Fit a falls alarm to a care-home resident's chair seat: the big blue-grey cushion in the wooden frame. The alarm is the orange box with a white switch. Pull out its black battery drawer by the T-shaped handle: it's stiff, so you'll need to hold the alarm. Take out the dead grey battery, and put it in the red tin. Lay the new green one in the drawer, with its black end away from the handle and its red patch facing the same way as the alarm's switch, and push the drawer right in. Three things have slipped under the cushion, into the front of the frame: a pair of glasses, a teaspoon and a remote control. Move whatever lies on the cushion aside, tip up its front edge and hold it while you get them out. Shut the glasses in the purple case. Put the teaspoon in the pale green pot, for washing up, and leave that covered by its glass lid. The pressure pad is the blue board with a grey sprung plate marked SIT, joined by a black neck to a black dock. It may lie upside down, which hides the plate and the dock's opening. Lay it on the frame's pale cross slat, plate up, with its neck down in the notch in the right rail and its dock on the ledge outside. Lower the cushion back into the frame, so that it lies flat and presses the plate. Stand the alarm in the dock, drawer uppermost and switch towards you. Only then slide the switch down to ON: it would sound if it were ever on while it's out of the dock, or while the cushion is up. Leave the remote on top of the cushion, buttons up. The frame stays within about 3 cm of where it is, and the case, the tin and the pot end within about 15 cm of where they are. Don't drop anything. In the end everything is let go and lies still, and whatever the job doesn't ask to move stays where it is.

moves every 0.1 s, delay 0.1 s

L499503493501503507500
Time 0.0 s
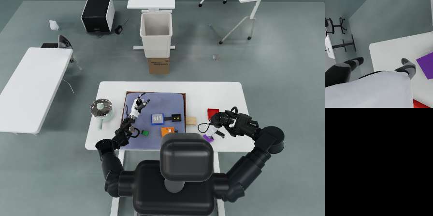C560 R586773352574562474441579517065e612684314 L466761419572447545464527589067e423740321

L497505485501507514500
L493509476502511523493
L492511469503514529493
L490511467503515531495
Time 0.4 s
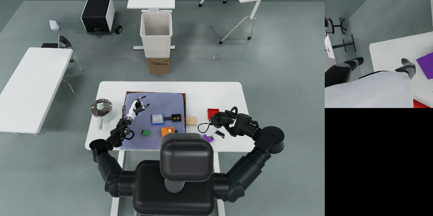C560 R586773352574562474441579517065e612684314 L466763411588467534470517594064e415735318

L491511466504515532500
L491510467504515532500e476471488
L492510467503515531500e479470488
L491509468504514530493
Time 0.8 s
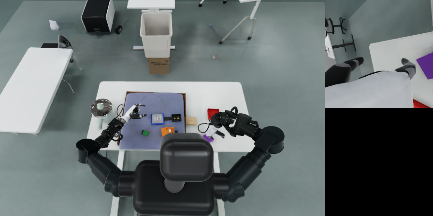C560 R586773352574562474441579517065e612684314 L464767397599512511489502599060e404722314

L492510466504515531493
L492509466503515531495
L493508467504515531500
L493508468504515531500
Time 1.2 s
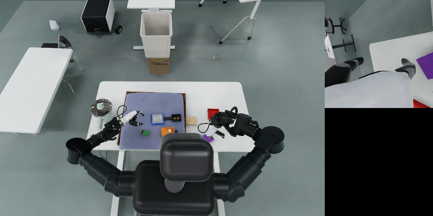C560 R586773352574562474441579517065e612684314 L463772383583555491513497599050e399710311

L494509467503516531500
L496506474503513524495
L498503481503509517495
L499502490501504508500
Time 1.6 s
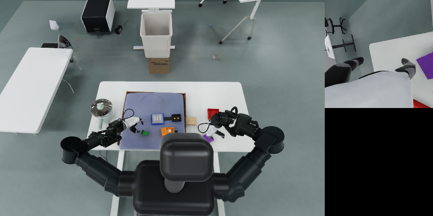C560 R586773352574562474441579517065e612684314 L462776370548585480534503594044e398702309

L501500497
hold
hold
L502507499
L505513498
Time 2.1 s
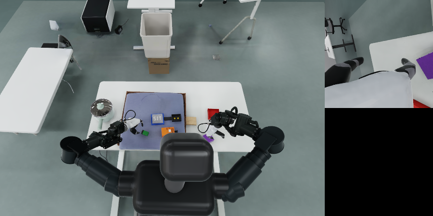C560 R586773352574562474441579517065e612684314 L462776369548586480534503594044e398702309

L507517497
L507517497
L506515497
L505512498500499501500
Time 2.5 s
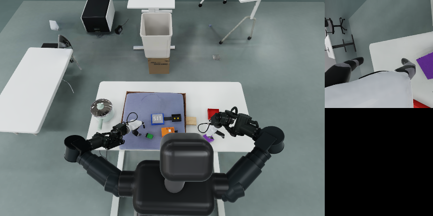C560 R586773352574562474441579517065e612684314 L465782368548586480534503594044e400705312

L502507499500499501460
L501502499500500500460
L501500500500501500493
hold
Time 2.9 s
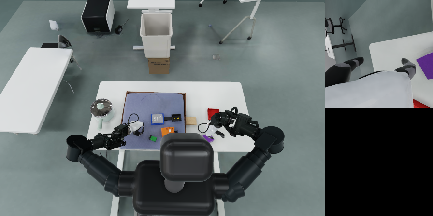C560 R586773352574562474441579517065e612684314 L466785367547586480534504594000e400706313

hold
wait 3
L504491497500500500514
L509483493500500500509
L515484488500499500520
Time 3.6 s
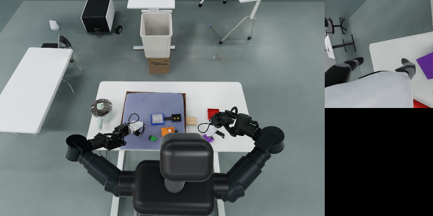C560 R586773352574562474441579517065e612684314 L467782367547586480534504594003e400705313

L520490483500499500518
L523492481500500499526
L523493481500501499520
L513496489500500500510
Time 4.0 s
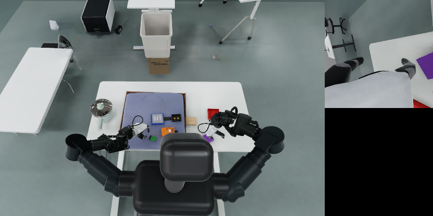C560 R586773352574562474441579517065e612684314 L475778360547586480533504594031e401704313

L505498496
hold
hold
hold
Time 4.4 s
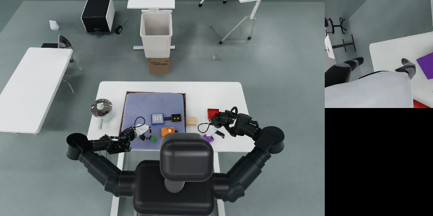C560 R586773352574562474441579517065e612684314 L477778358547586480533504594035e401705314

hold
L504507499
L507515497
L506518496
L505517496
L503510498500500500461
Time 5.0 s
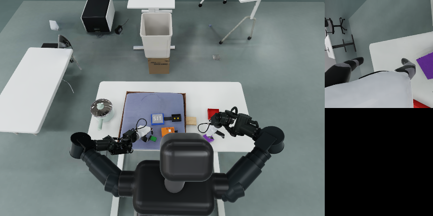C560 R586773352574562474441579517065e612684314 L480783358547586481533503594035e403708317

L500504499499500500461
L499501500500500500480
L499501500500500500480
L499501500500500500480e502495503
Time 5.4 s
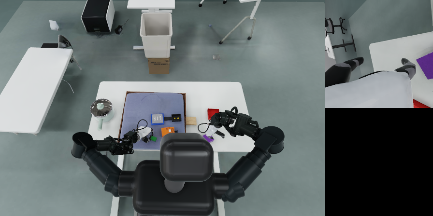C560 R586773352574562474441579517065e612684314 L480784357548586481533503594025e404709317

Le502495503
hold
hold
hold
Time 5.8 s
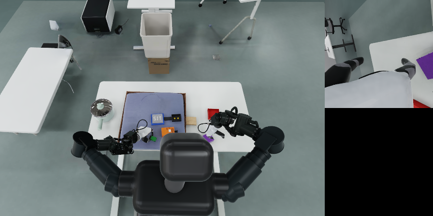C560 R586773352574562474441579517065e612684314 L480784357548586480533503594025e404708318

hold
R496497501499508502500 L500486500
R492494501499515503500 L500471500
R488491503498525505500 L517462504507510497490
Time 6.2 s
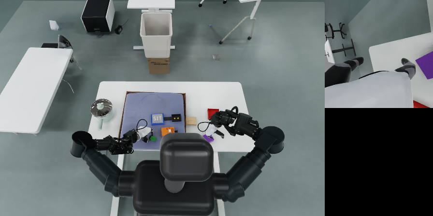C560 R584772352571563468441578522065e612684314 L480781357547586480533504594025e404707318

R483489504497533507500e496497502 L532462506513520495490
R484489505497536506493e497496501 L542463506515526494490
R483485507498534506493 L547463508517528494490
R484486505497534506495 L548463509518528493490
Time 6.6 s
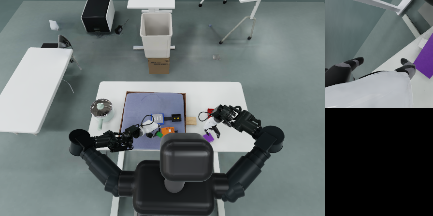C560 R575766353535567435451573548060e612683314 L495764358547586481563482575025e406702320

R487489503497535506500 L548464508517528493490
R486490503497536506500e501489494 L548464508518529494490
R486489502496535506500e498481493 L549463508518529494490
R481481508499536507494 L539470506514522495490
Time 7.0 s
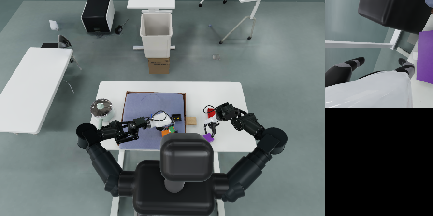C560 R568763353496564423471573562058e613683312 L511752361547586482583463541025e413701326

R483482507499536506494 L529478505510516496490
R484485505498535506495 L515489502505509498490
R483485505498534507500e496479490 L506496501502502499490
R483485504498534506500e492473491
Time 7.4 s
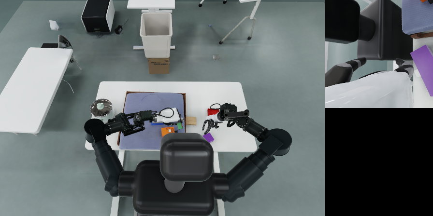C560 R560757355449557436500575567050e613676309 L520745362548586483587455520025e420700331

R479479508500534506500
R477482505499533507495
R476484505499533506495
R465490505499533507500
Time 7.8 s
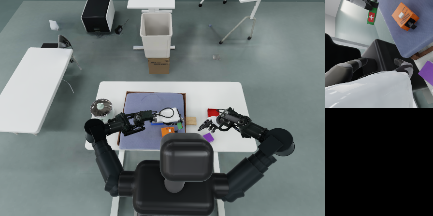C560 R551751357417548471526579556045e608667307 L520745362548586484587455520025e420701331

R454496505499532509500
R459503502498524507500e472491519
R469507500498517504500e471492518
R481501501501507501500
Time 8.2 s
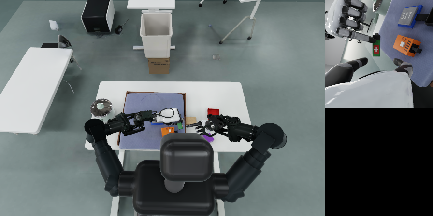C560 R534749360407536510537584540044e601664311 L520745362548586484587455520025e420701331

R495503498
hold
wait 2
R492504500
R485508502
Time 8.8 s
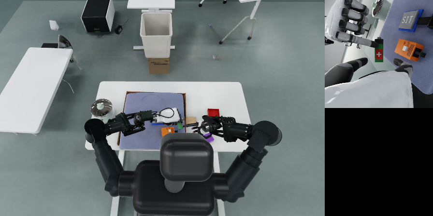C560 R531749360408536513538584539044e596663314 L520745362548586484587455520025e420700331

R483509502499500499500
R484509502e473493509
R490506501499499500460e480492504
R493498501501498500460
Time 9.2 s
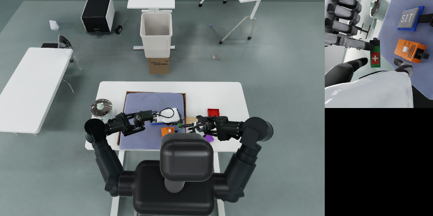C560 R525753361408536513538585537030e590663317 L520745362548586484587455520025e420700331

R501499502501500499489
R501499502501500499489
R501499502501500499489
R501499502
R501500502
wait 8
L500500500500500500521
L500500500500500500521
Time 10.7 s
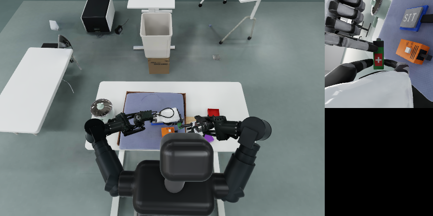C560 R524753361408537512538584538016e588662317 L520745362548586484587455520025e420700331

L500500500500501500512
Re487489496 L499500501500500500505
Re484487495 L496494503
R495495500 L493489504
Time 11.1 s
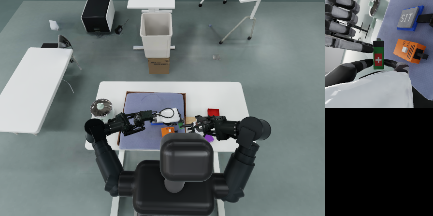C560 R525753361408537513539584538016e586661317 L520745362548586483587455519035e420700331

R510507504503495497490 L489480504
R521516509506491494490 L486474505
R533526514511485490490e493502504 L491483504
R543532519514479487490e493506508 L496495502
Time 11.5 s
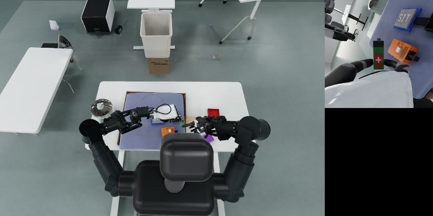C560 R533759366411545504540574554016e585662318 L515736364548586484587455519035e417696329

R543534517514477486490
R545535518515478485490
R546537517514478485490
R547537517513478485490
